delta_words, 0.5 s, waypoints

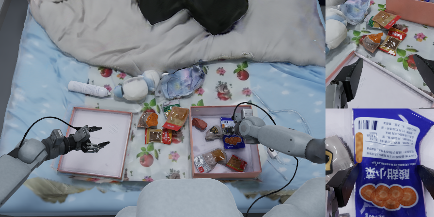R 328 1336 457, -1 97 25, 100 0 3, 78. L -243 1123 369, 67 63 40, 51 0 -86, 65. Camera 1365, -1 92 40, 100 1 0

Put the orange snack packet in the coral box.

R left 48 up 119 away 10 tipaway 1 ccw 10 open 1 L right 0 open 1
